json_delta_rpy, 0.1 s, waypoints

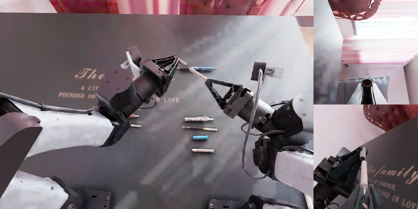R 297 -119 175, 62 78 -1, 51 -42 -75, 9. L 361 -24 176, 77 -64 -1, 1 0 100, 9. Camera 59 -11 557, 41 6 -91, 7 -100 -3

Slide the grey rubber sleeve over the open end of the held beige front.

{"right": {"position": {"x": -0.2, "y": 0.3, "z": 0.0}, "rotation": {"roll": 0.0, "pitch": 0.0, "yaw": 0.6}, "grip": 0.00}, "left": {"position": {"x": -3.9, "y": -7.3, "z": -0.9}, "rotation": {"roll": 1.0, "pitch": 0.2, "yaw": 0.1}, "grip": 0.05}}
